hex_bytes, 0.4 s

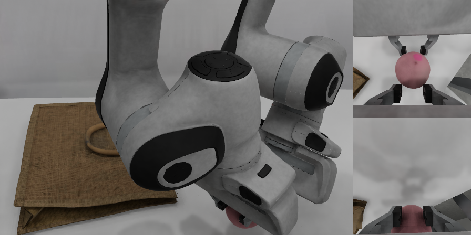R 147 449 473, -38 84 -40, 72 -1 -69, 33. L 92 428 419, 16 97 18, 71 2 -70, 34. Camera 516, 0 52 86, 100 0 0

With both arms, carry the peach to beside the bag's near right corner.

80C80481F80080080092F7FA80282280D7FF7FF8FC
